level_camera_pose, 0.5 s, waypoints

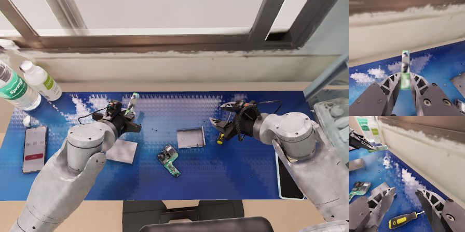R 143 691 281, -59 63 50, 66 1 75, 51. L -151 707 296, 22 71 67, 95 -1 -30, 15. Camera 794, 0 93 37, 100 0 0
R536673320441563550566501575051 L462677324522571567595499470015

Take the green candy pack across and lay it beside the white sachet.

R517665316430570515521500598052 L477672317560571537553500415000
